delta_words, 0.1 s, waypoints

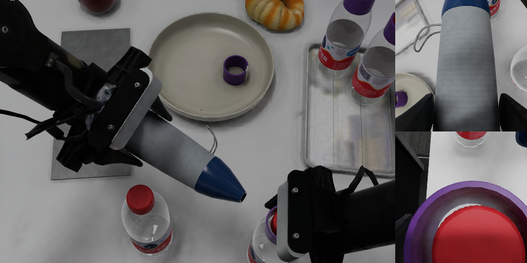R 94 577 145, -56 83 3, 10 3 99, 84. L -60 508 253, 55 84 -3, -54 32 -78, 54. Camera 688, 0 89 45, 100 0 0

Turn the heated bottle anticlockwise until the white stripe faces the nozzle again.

R left 1 up 3 away 8 tipaway 1 cw 43 open 1 L right 0 tipaway 0 close 25
